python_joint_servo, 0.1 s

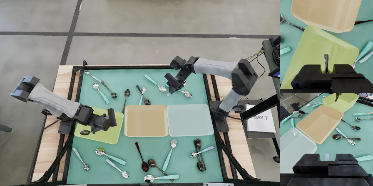R joints -44 97 64 -49 -41 -73, 139 -175 86, -43 51 -75, 79 61 -4, 11. L joints -16 79 44 -43 -7 -33, -80 259 70, 4 -24 -97, -97 -24 2, 5. Camera -297 19 1019, 42 0 -91, -1 -100 -1
right.servo_j([-0.772, 1.687, 1.117, -0.850, -0.710, -1.276])
right.gripper.move(0.011)
left.servo_j([-0.282, 1.374, 0.776, -0.759, -0.124, -0.584])
left.gripper.move(0.005)

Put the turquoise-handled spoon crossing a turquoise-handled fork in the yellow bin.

right.servo_j([-0.773, 1.686, 1.118, -0.853, -0.707, -1.276])
right.gripper.move(0.000)
left.servo_j([-0.268, 1.430, 0.704, -0.689, -0.109, -0.539])
left.gripper.move(0.000)
